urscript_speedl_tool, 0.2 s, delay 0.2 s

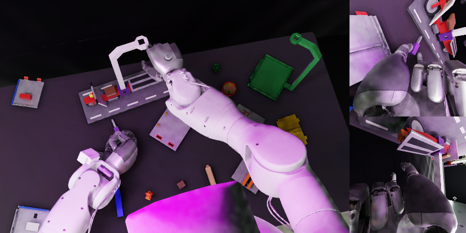R -91 962 496, -44 76 48, -8 50 -86, 31, tips -50 -74 200, -48 -114 200, -28 -77 98, -6 -78 91, 12 -85 82. L -175 1040 263, -33 49 80, 90 -8 42, 26, tips -46 80 195, -46 113 195, -26 79 99, -6 81 93, 13 87 83. Camera 1059, 0 96 30, 100 0 0

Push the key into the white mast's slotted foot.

speedl(in_tool([0.000, 0.000, 0.000, 0.00, 0.00, 0.00]), a=5) # right
rq_move(171) # right
set_thumb([0.000, 0.000, 0.000]) # right
set_index([0.000, 0.000, 0.000]) # right
set_middle([0.000, 0.000, 0.000]) # right
set_ring([0.000, 0.000, 0.000]) # right
set_little([0.000, 0.000, 0.000]) # right
speedl(in_tool([-0.013, 0.000, 0.009, 0.00, 0.03, 0.00]), a=5) # left
rq_move(209) # left
set_thumb([0.007, 0.014, -0.006]) # left
set_index([0.005, -0.014, -0.005]) # left
set_middle([0.000, 0.000, 0.000]) # left
set_ring([0.000, 0.000, 0.000]) # left
set_little([0.000, 0.000, 0.000]) # left
